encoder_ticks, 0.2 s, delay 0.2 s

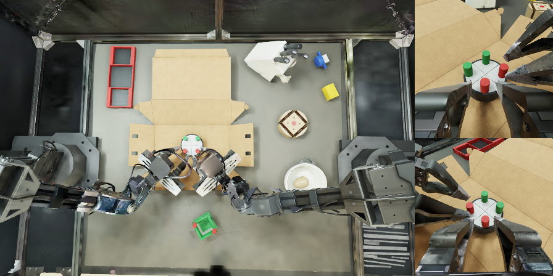R joints 13 28 18 92 -48 -53, 39 54 60, 61 59 -53, 69 -72 -1, 28. L joints -23 11 51 -89 -52 35, 41 106 54, 62 -57 -53, -67 -74 1, 29. Camera 4 4 860, 10 3 -99, 2 -100 -3
2199,2369,2255,3095,1503,1445,28,1784,2177,2624,1033,1454,2445,29

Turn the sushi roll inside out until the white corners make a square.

2187,2387,2244,3083,1507,1454,28,1806,2195,2612,1046,1459,2438,27
